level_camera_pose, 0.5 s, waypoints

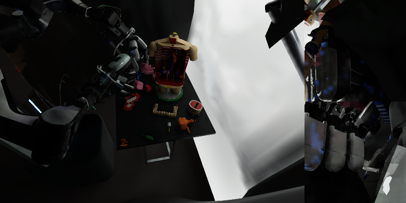R -93 475 582, 5 74 67, -39 63 -67, 14, tips 52 98 72, 53 59 76, 28 80 14, 41 79 -2, 54 79 -14. L -58 438 634, 62 2 -78, 50 76 42, 52, tips 38 -114 76, 38 -35 79, 23 -73 15, 37 -72 0, 52 -72 -12. Camera 630, -1 76 65, 100 2 0
R477619396505574567461563433014t500500500i500500500m500500500r500500500l500500500 L486610408562502422550576542052t500500500i500500500m500500500r500500500l500500500

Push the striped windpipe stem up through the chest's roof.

R477619396505574567461563433000 L485609411563501422550575542058
